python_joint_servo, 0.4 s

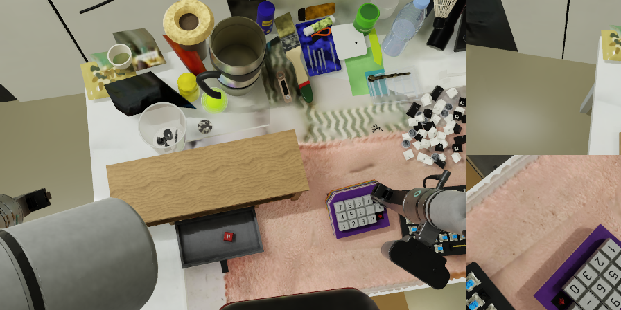R joints 7 81 -117 -122 43 78 -97, 261 -255 72, 27 11 -96, 58 78 25, 15. L joints 37 73 98 129 92 -32 -279, 302 318 251, 33 13 -94, 21 -98 -6, 32. Camera 126 36 989, 27 -4 -96, -14 -99 0
right.servo_j([0.116, 1.405, -2.041, -2.128, 0.748, 1.353, -1.700])
right.gripper.move(0.015)
left.servo_j([0.651, 1.279, 1.715, 2.249, 1.614, -0.563, -4.874])
left.gripper.move(0.032)

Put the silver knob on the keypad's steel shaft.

right.servo_j([0.116, 1.411, -2.045, -2.114, 0.743, 1.343, -1.708])
right.gripper.move(0.000)
